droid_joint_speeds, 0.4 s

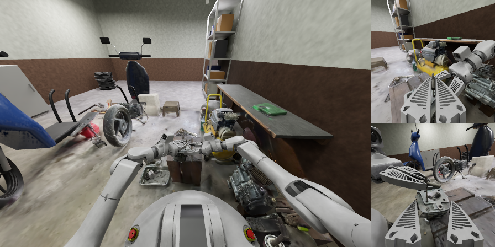R joints -27 -32 -28 -78 23 -18 57, 570 8 101, 26 88 -40, 93 -35 -15, 103. L joints 58 17 6 -124 -5 41 -35, 559 25 172, 67 -65 -36, -69 -72 1, 12. Base. Camera 37 26 663, 84 0 -54, 0 -100 0

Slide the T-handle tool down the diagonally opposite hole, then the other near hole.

[0.00, 0.00, 0.00, 0.00, 0.00, 0.00, 0.00, 0.19, 0.03, 0.00, 0.00, 0.06, 0.01, -0.09, 0.00, 1.00, 0.000, 0.000, 0.000]
